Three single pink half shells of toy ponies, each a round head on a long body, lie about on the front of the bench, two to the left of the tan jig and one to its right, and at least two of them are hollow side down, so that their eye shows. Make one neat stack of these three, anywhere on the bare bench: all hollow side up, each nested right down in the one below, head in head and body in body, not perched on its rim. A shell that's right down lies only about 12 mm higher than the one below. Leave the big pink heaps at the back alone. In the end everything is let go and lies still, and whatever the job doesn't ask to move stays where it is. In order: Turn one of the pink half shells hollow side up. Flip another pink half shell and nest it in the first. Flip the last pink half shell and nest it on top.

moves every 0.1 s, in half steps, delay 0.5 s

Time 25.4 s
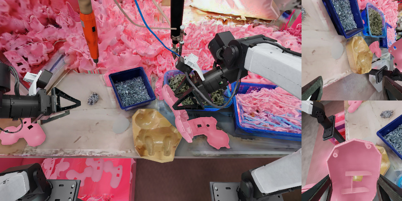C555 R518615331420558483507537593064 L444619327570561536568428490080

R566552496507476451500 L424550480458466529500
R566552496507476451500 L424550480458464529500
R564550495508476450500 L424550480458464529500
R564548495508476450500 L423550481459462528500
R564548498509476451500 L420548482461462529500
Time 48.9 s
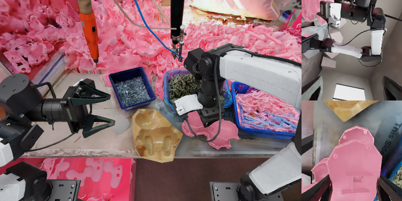C555 R543642330504600494474507596064 L479598312600500499500404527080

R497522501
R498522499
R499522497
R499522497
R499524497
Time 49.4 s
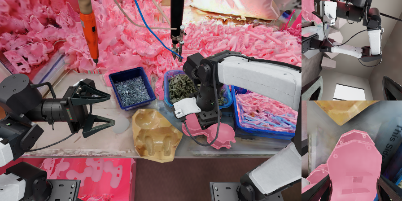C555 R543646331503600496476505597064 L479598312600500499500404527080

R501524496
R501524496
R501520496
R502518497
R501516496
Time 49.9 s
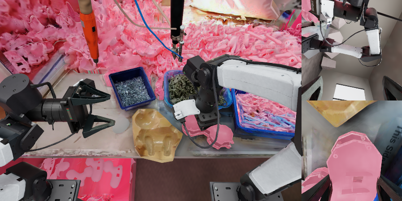C555 R543648331502600497477503597064 L479598312600500499500404527080

R502514494
R502512494
R502512494
R503512492
R502510494
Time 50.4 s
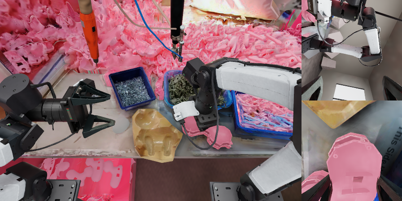C555 R542651331502600498477503597064 L479598312600500499500404527080

R502506497
hold
hold
R501502498498498499515
R501502498498498499515
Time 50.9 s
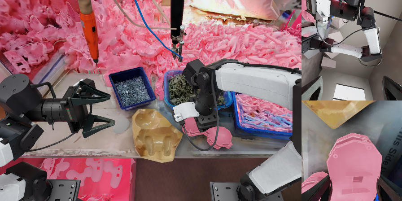C555 R543652331502600498477503597064 L479598312600500499500404527080

R501500498498498499510
hold
hold
hold
R502460501
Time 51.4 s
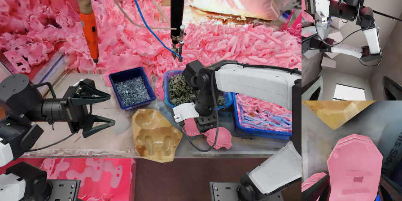C555 R543652331502600497477503597072 L479598312600500499500404527080

R502424501
R499390504
R499372504
R505368493
R510372485
R511412481
R512448479
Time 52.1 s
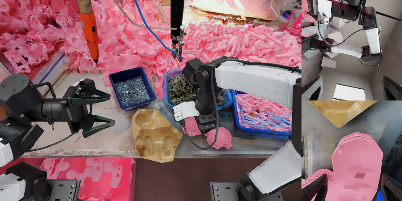C555 R543648331503600496477505597077 L479598312600500499500404527080

R512476479
R508482488
R503482495
R503482499
R501484503505500503500
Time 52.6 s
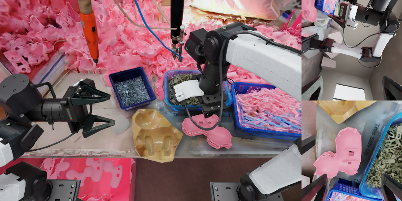C555 R541627333502600498476502597077 L479598312600500499500404527080

R499486504505500503500
R499492504
hold
hold
hold
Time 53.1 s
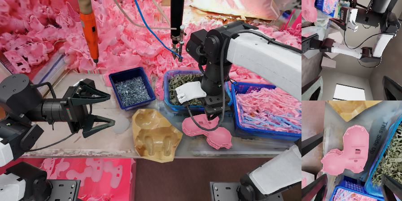C555 R543626330504600495476506597077 L479598312600500499500404527080

hold
hold
hold
hold
hold
